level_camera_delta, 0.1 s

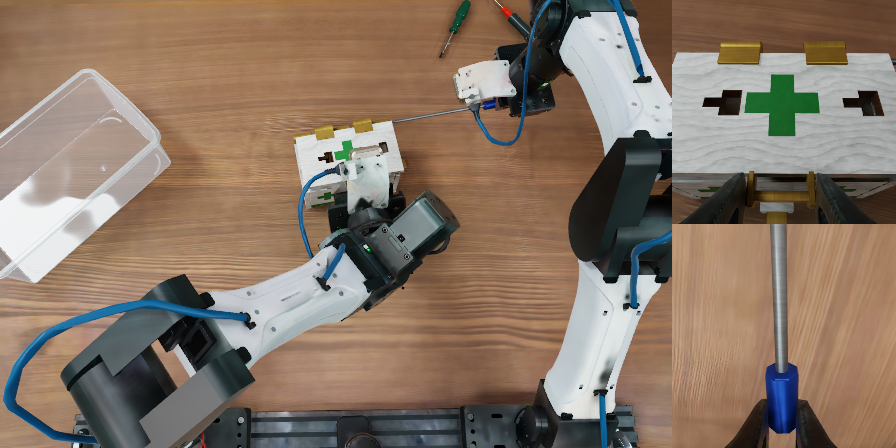R 262 706 431, -9 98 15, -18 -17 97, 13. L 31 685 278, -15 56 81, 98 -1 19, 33. Camera 786, 0 95 31, 100 0 0

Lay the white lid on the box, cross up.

R500500500500500500493 L497501499499500500467
